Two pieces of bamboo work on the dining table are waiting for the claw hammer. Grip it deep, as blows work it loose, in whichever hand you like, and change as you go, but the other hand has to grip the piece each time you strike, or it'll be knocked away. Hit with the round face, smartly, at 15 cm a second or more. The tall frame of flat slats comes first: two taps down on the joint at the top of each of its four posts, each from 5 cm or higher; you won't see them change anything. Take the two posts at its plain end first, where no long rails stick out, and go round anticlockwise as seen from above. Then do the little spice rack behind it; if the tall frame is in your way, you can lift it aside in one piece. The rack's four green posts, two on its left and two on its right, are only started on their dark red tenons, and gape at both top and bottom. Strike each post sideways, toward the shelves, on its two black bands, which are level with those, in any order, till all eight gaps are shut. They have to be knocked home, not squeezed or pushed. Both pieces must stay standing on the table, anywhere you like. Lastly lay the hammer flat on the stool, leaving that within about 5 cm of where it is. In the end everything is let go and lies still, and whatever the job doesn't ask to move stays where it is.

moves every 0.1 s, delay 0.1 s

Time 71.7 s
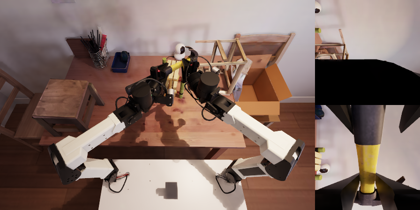C558 R522625386466502594499400502027 L508622374547500588499400500054

R501496500 L499509505498493502500
R501496500 L498511509498489502500
R501495499 L497512512498487502500
R500495499 L495514513497486502500
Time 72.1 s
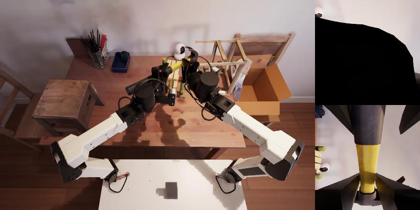C558 R523626386467503594498400502027 L508623375541500591499400501054

R499495498 L495515512497486502500
R499494498502499502490 L497514509497491503500
R499494499 L499513505497496503500
R500494499 L500513503496498504460
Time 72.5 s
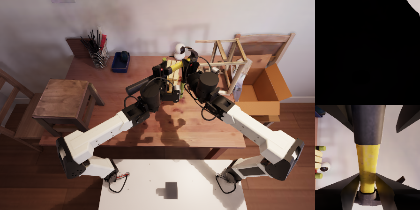C558 R523626386467503594498400502027 L507623378529499596497400500054

R500495499 L501514503496499504460
L500512503497499503460
R499502500 L499511503497498503468
R499502500 L500510503498498503468
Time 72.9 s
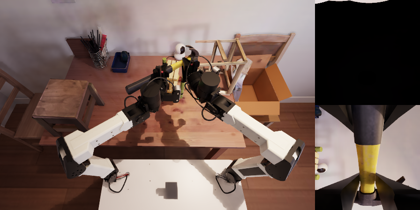C558 R523624386467500594499400500027 L507624378529501596498400501032

L499510503498498503468
L499508502498499503490
L499507502498499503490
L499506501
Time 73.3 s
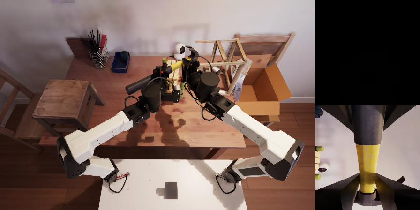C558 R523625386467501594499400501027 L507625378529502596498400502032

R500498499 L499505501
R500498499 L499505501
R499498499 L499504501
R499497499 L500504501
